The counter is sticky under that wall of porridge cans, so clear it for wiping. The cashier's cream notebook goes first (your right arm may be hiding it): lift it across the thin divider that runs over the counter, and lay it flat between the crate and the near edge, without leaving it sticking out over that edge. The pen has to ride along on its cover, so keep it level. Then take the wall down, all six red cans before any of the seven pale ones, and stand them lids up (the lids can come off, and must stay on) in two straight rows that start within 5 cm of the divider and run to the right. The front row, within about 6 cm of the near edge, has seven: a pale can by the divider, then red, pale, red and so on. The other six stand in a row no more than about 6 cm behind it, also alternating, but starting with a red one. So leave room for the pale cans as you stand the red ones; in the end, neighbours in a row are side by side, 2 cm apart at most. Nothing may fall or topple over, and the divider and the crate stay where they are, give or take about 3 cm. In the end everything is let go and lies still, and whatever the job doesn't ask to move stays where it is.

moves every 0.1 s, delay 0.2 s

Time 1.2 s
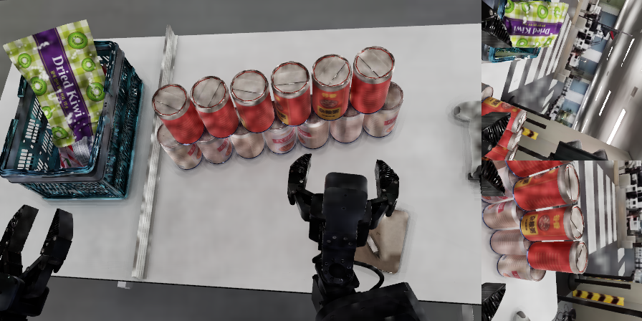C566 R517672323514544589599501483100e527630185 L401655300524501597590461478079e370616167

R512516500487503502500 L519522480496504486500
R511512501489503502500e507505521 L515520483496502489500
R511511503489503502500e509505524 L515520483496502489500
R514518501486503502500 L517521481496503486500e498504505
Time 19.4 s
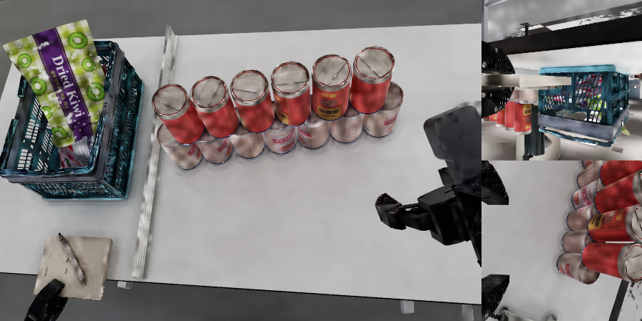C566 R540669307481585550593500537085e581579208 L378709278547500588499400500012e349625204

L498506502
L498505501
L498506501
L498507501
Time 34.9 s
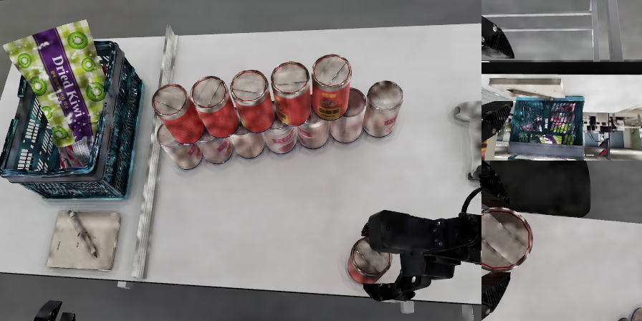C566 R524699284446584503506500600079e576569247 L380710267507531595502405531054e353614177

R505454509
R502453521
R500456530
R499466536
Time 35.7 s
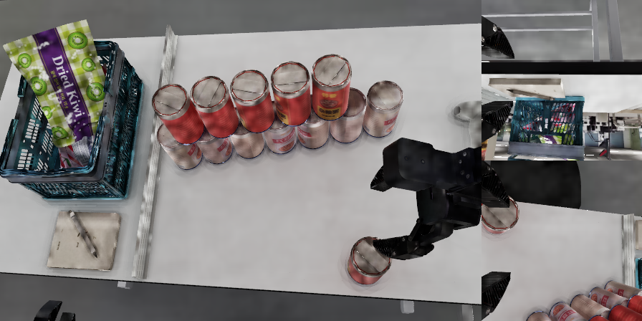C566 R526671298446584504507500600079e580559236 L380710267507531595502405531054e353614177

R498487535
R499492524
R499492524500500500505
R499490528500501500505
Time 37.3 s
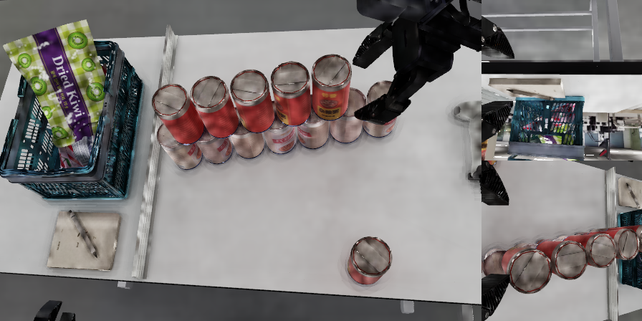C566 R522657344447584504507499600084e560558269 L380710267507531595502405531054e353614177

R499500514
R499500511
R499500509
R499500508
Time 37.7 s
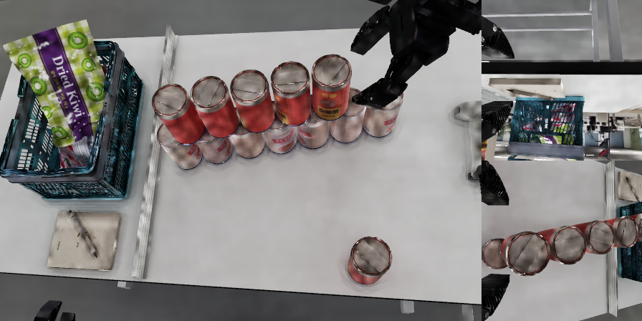C566 R522657350447584504507499600084e556560273 L380710267507531595502405531054e353614177

R499500508
R499500508
R498500508
R499500505
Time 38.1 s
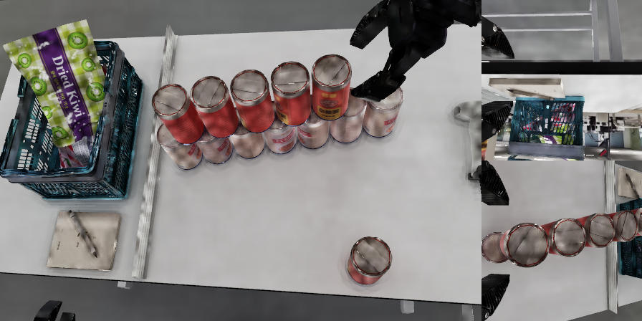C566 R522657353447585504507499600084e554562275 L380710267507531595502405531054e353614177

hold
hold
hold
hold
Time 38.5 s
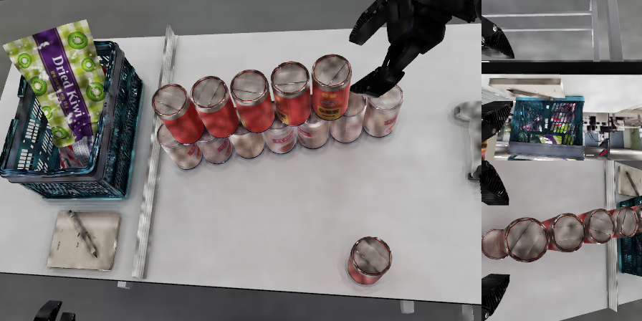C566 R522657354447584505507499600084e552564276 L380710267507531595502405531054e353614177

R496504501
R493509501
R487520501
R483528501
R488520500
R490517500
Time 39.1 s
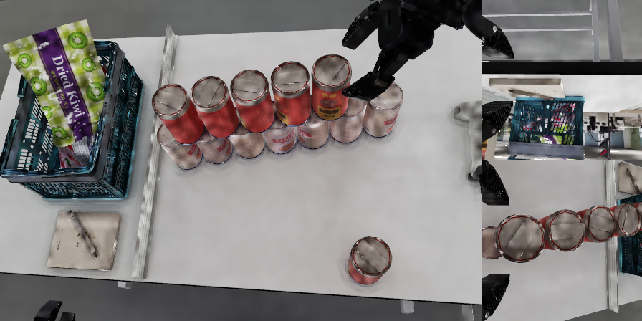C566 R518662355447584505508499600084e550567277 L380710267507531595502405531054e353614177

R489518503
R490516500
R495509500
R498505501
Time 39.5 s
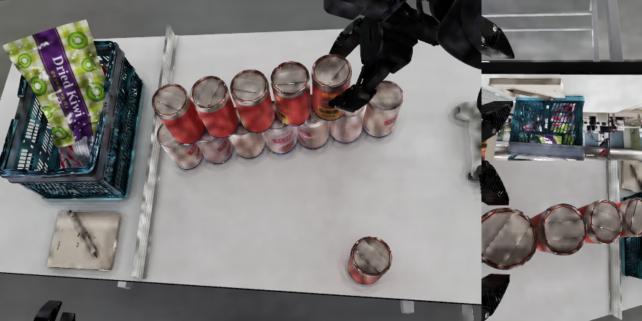C566 R513670355446584504507499600084e547571279 L380710267507531595502405531054e353614177

R497503501500500500464
R499501501500500500464
R500500501500500500470
R500500500500500500484
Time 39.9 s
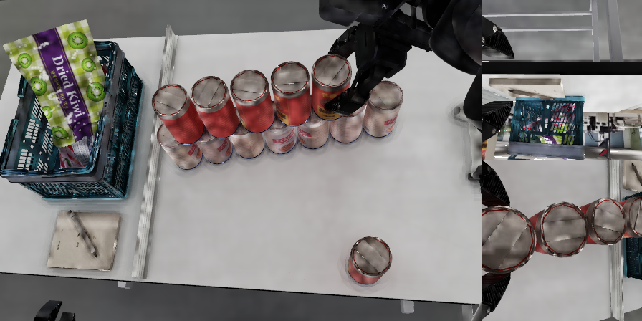C566 R512672355447584504507500600071e546573280 L380710267507531595502405531054e353614177

R500500500500500500484
R500500500500500500484
R501498500
R502495500
R505488501
R508482502
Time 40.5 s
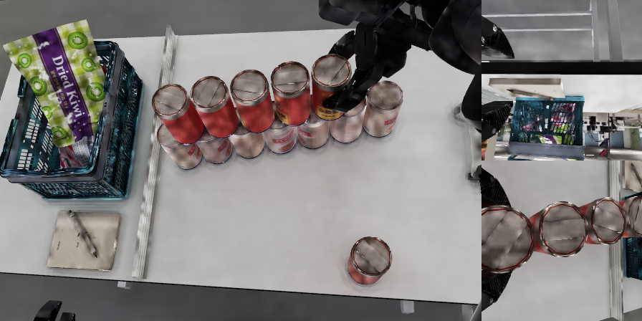C566 R512672355446584504507500600064e546573280 L380710267507531595502405531054e353614177

R507482503
R505485502
R502491501
R502495502
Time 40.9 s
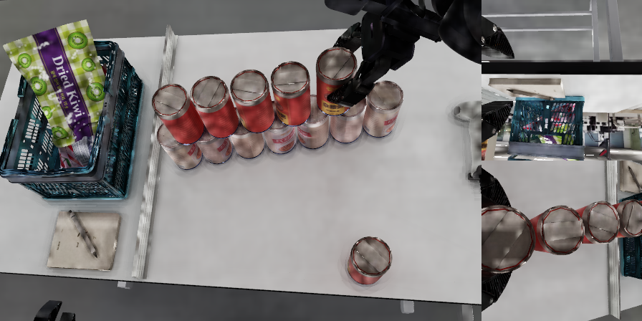C566 R514667355446584504507500600064e547570279 L380710267507531595502405531054e353614177

R501498501
R501498501
R501498501
R502498502
R501498502
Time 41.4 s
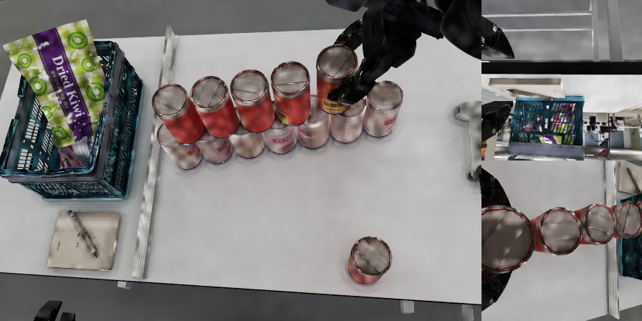C566 R514665355446584504507500600064e548569279 L380710267507531595502405531054e353614177

hold
hold
hold
hold
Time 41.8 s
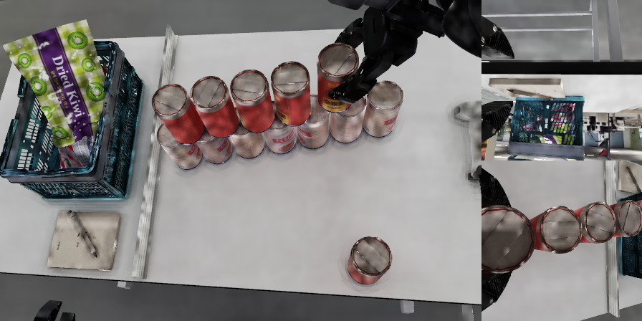C566 R515665355447584504507500600064e548568279 L380710267507531595502405531054e353614177

R500496500
R500492500
R500485496
R499481492
R496478484
R493477476
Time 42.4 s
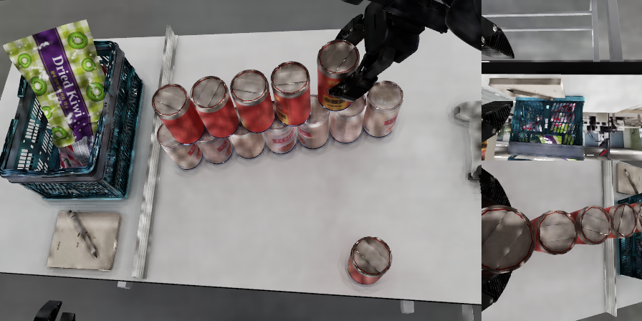C566 R515661354447584504507500600064e550564277 L380710267507531595502405531054e353614177

R491483467
R490488465
R491493466
R491498467
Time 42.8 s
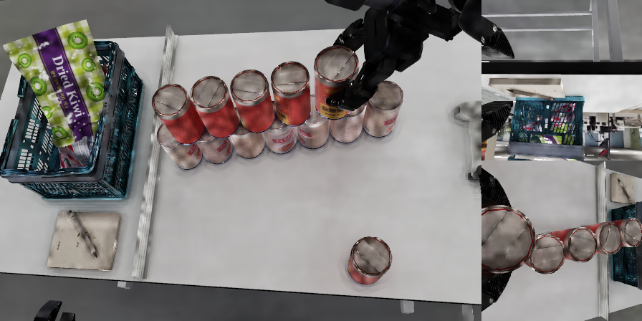C566 R513654344447585505508499600064e558554270 L380710267507531595502405531054e353614177

R491503465
R491506464
R492512467
R492519470
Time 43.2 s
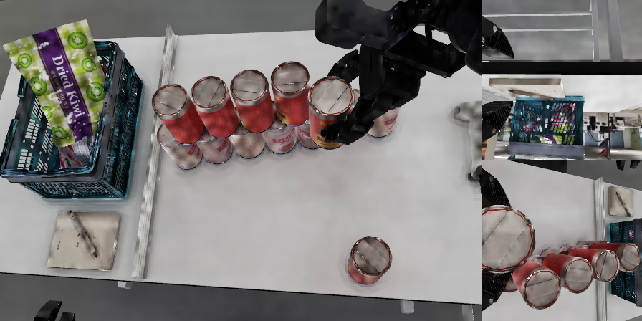C566 R510654331447585505508499600064e565549262 L380710267507531595502405531054e353614177

R494519474
R495525479
R497532484
R497533484
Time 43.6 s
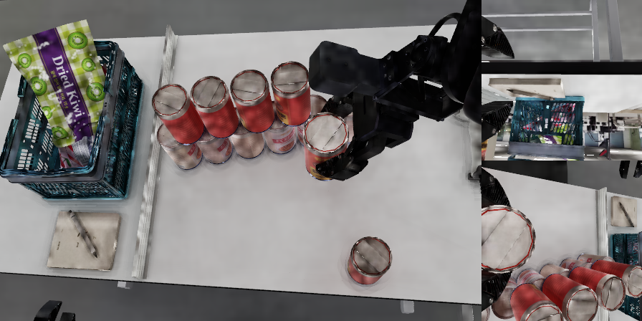C566 R507660321447584505508499600064e568551258 L380710267507531595502405531054e353614177

R498534488
R498536491
R498537493
R498537494
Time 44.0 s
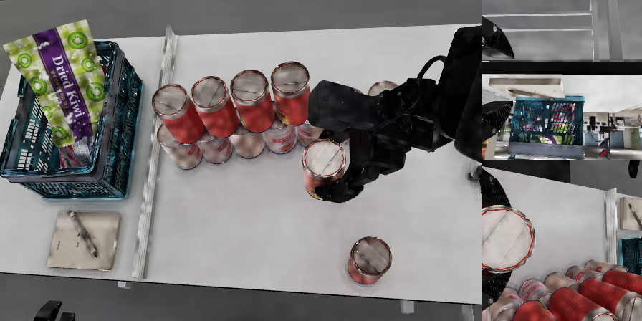C566 R507673316447584505508499600064e567556261 L380710267507531595502405531054e353614177

R498537496
R499533497
R498527498
R498522499
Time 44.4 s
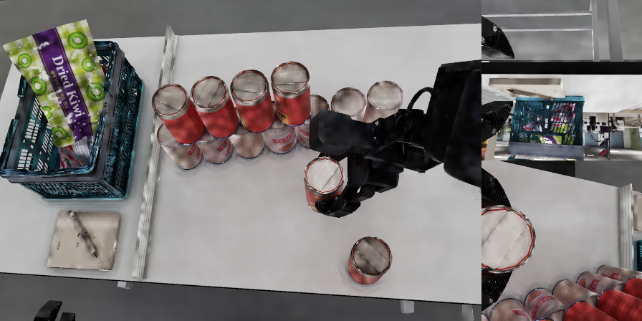C566 R506687315447584505508499600064e564565266 L380710267507531595502405531054e353614177

R498519499
R498515499
R498509499
R497507500
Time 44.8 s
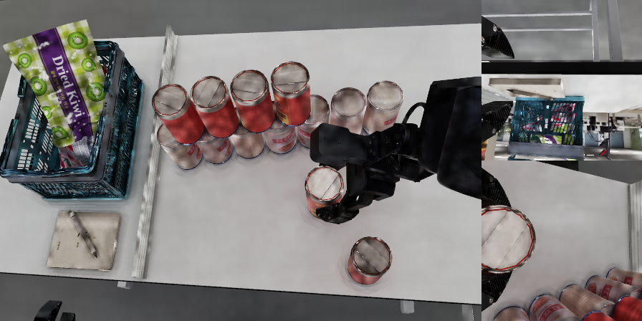C566 R507695314447585504508500600064e561571268 L380710267507531595502405531054e353614177

R498508500
R497508500
R498508499
R497507500
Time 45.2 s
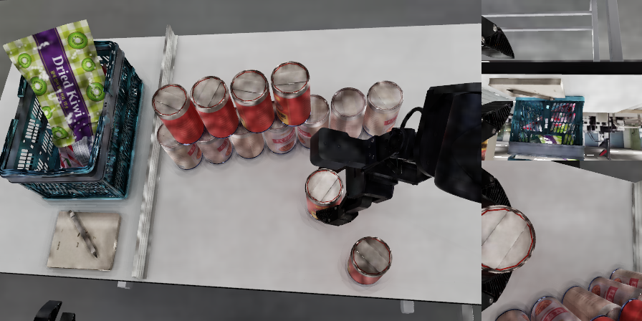C566 R507699314447585504507500600064e560574269 L380710267507531595502405531054e353614177

R498505500
R497504500
R497502500
R497501499
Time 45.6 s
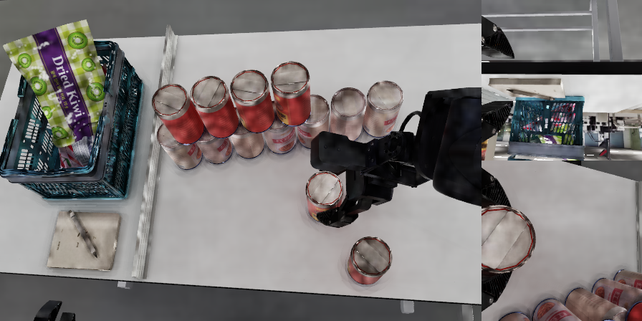C566 R507701314447585504507500600064e559575269 L380710267507531595502405531054e353614177

R497500500
R497500500
R497500500
R497500500
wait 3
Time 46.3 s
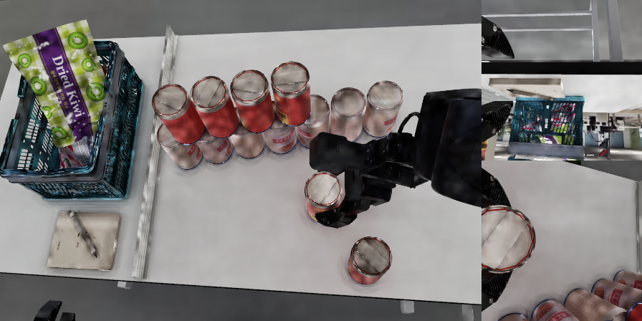C566 R506701314447584504507500600064e559576270 L380710267507531595502405531054e353614177

hold
R500500500500500500516
R500500500500500500516
R501500500500500500514
R502501499500500500506
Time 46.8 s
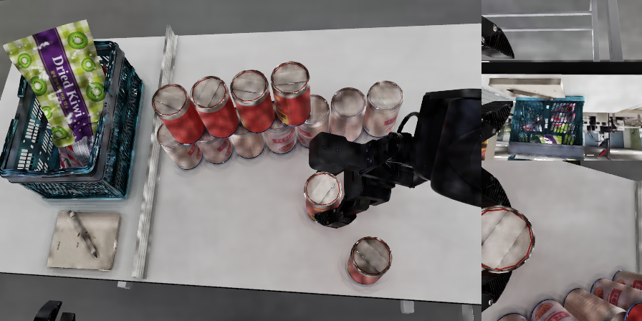C566 R506701314446584504507500600069e559576270 L380710267507531595502405531054e353614177

R502501498
R502502498
R502502498
R501501498
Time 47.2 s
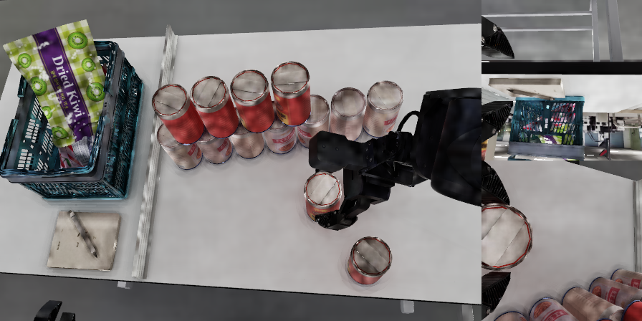C566 R505701315446584505507499600079e559576270 L380710267507531595502405531054e353614177

R501496499
R502491499
R504480501
R505471500
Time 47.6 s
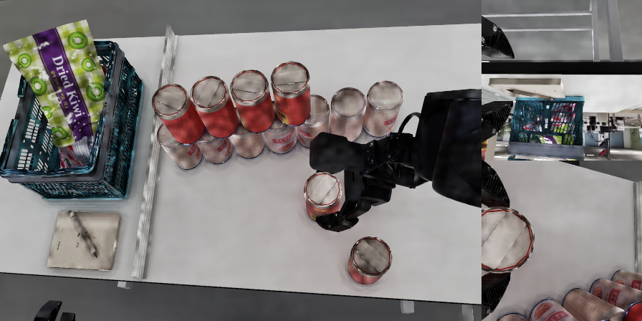C566 R506700314446584504507499600079e559575269 L380710267507531595502405531054e353614177

R505457502
R506449503
R504446512
R502448518
